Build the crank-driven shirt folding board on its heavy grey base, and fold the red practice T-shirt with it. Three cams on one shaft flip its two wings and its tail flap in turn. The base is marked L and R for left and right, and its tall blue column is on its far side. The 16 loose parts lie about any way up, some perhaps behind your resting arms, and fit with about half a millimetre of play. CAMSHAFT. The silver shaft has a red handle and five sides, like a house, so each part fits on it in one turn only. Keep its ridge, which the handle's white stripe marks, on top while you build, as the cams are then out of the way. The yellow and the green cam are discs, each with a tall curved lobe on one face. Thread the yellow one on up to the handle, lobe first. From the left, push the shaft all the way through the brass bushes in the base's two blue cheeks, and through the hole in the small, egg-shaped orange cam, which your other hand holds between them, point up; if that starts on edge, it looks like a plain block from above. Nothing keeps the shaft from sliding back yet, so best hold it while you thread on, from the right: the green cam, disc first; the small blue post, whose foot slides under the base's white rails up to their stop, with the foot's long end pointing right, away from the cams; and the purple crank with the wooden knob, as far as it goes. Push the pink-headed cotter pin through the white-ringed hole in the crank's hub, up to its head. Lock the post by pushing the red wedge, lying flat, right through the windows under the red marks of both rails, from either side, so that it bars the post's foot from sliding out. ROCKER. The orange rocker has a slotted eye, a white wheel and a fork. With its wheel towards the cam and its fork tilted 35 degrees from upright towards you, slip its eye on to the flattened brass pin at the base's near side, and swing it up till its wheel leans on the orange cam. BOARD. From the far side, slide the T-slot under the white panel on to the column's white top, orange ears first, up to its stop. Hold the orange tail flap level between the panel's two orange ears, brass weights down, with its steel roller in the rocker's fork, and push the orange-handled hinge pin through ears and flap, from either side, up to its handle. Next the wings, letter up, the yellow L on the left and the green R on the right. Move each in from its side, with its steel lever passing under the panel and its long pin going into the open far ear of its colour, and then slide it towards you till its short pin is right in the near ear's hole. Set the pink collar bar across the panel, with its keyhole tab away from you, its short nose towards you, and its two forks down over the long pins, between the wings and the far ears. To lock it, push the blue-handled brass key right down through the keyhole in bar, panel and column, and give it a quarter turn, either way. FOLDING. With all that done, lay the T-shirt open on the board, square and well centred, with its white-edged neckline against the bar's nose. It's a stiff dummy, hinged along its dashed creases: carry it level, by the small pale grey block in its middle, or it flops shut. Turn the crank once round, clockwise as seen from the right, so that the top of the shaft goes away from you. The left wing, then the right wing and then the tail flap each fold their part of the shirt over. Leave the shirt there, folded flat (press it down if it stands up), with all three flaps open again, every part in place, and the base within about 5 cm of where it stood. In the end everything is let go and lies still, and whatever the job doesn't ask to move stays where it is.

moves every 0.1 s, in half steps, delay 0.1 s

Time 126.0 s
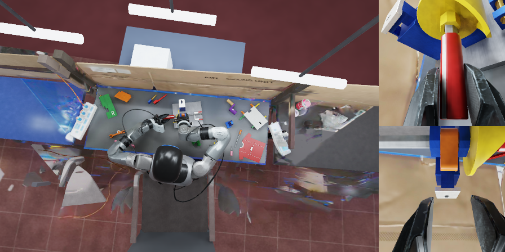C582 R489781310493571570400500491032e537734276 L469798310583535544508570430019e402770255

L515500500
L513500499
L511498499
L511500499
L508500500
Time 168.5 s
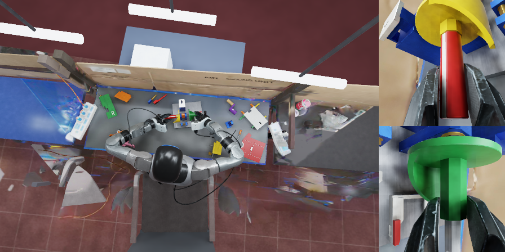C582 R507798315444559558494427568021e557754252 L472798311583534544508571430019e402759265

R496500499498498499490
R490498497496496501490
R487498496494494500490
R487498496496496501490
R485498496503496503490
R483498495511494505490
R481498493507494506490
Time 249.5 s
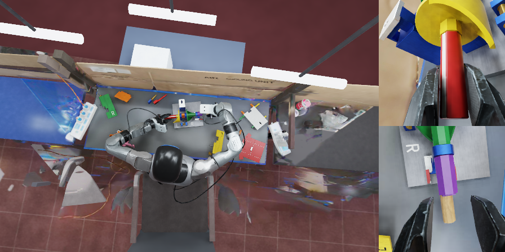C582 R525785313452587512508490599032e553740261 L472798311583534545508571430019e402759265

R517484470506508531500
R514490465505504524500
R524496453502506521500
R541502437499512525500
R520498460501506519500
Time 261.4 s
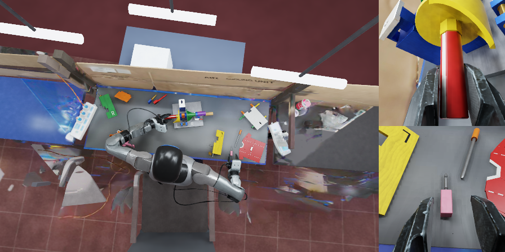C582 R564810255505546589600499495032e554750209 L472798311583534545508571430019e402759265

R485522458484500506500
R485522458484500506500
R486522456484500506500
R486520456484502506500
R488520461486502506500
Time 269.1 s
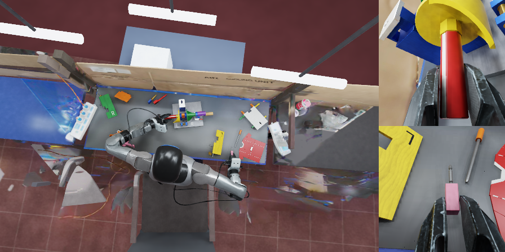C582 R561805260504545589600502495011e556746213 L472798311583534545508571430019e402759265

R464452560532512526490
R457464554523508529490
R455472549515506529490
R452482542507502527490
R447490541499496525490
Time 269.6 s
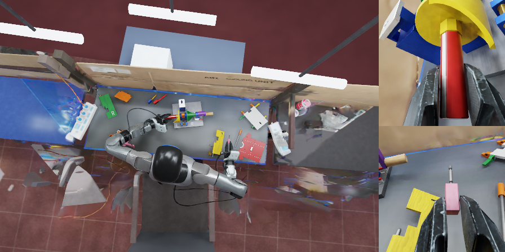C582 R554794276503525597597521492011e557746216 L472798311583534545508571430019e402759265

R442494542493490525490
R438496542489488524490
R433504539486484521490e504494514
R429510538482480518490e504498514
R429510536481478515490
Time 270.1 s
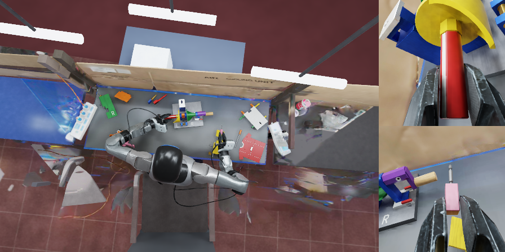C582 R542791288490526596594534501011e559746221 L472798311583534545508571430019e402759265

R425514535479478517490
R430522526477480516490
R437528517477482514490
R448526508480486511490
R456526502481490509490
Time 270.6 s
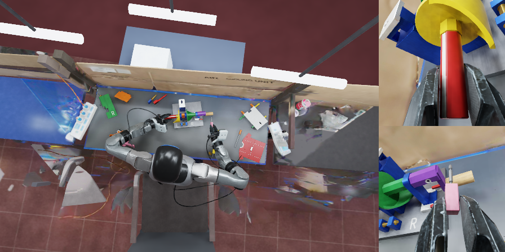C582 R529791298474533591590542510011e560748225 L472798311583534545508571430019e402759265

R461528497481492509490
R464526494483492510490
R469526491483492508490
R474522488486494506490
R476520489488496507490
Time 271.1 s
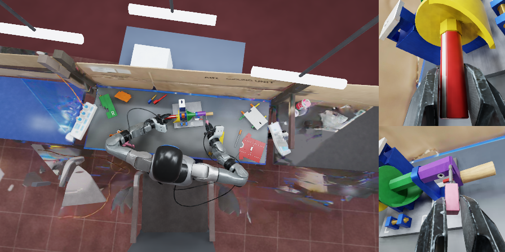C582 R524794300469539587588546510011e560751228 L472798311583534545508571430019e402759265

R476518491488496507490
R476518491488494507490
R476518489488494505490
R481516488491496504490
R487512488493498504490
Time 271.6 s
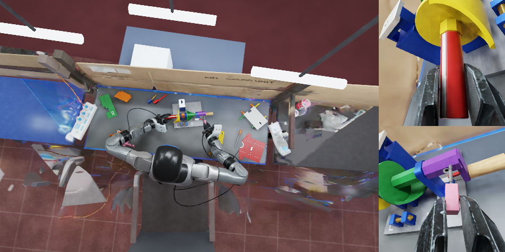C582 R521795300467542585587548510011e560753229 L472798311583534545508571430019e402759265

R489510488494498505490
R489508488495496503490
R489508488497496503490
R489508487e498508491
R491508489
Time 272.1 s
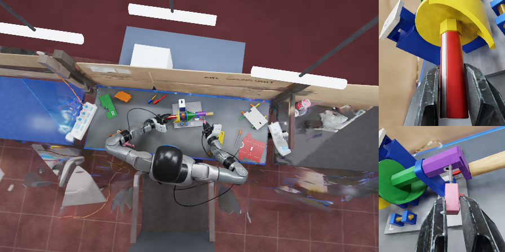C582 R521796300467542584586549509011e560753229 L472798311583534545508571430019e402759265

R491508489
R492506491
R493508490
R493508490
R493508490
R493508490
R493508490
R493508490
R493508490
R493508490
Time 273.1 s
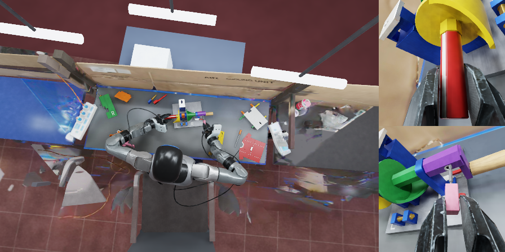C582 R521796300466543584586550509011e560754228 L472798311583534545508571430019e402759265

R492506491
R493504494
R495502494
R497502495
R497502497
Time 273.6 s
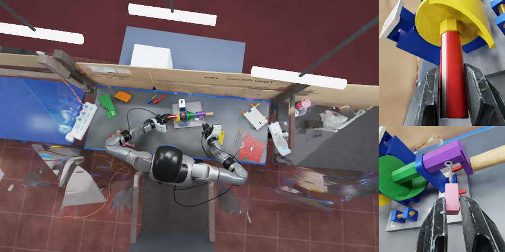C582 R520796299466543583586550509011e559754228 L472798311583534545508571430019e402759265

R497502497
R497502497
R497500497
R497502497502500501490
R496504499506500502490
R498504499507498504490
R502506501508500502490
R502506499
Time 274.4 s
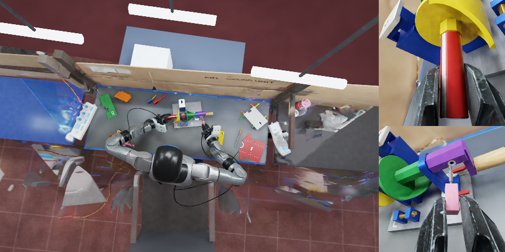C582 R520797299464539585585551512011e559756227 L472798311583534545508571430019e402759265

R501504498
R501504498
R499504498
R499504498
R499502498
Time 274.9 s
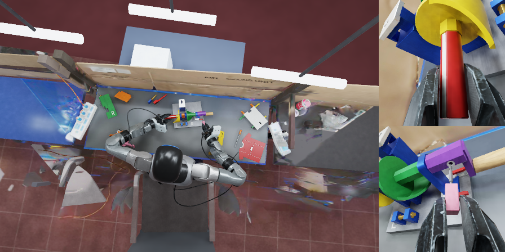C582 R520797299465538585585551513011e559757227 L472798311583534545508571430019e402759265

R501502498
hold
hold
hold
hold
hold
hold
R501502498
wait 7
R499500504
R498500508499498502490
R498500508
R498500508
R498500508
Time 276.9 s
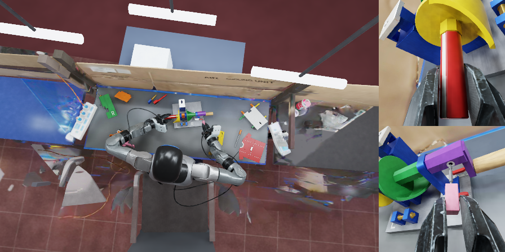C582 R520797300464538585585551513011e559757227 L472798311583534545508571430019e402759265

R497498510
R498500508
R498500508
R497500510
R497498510
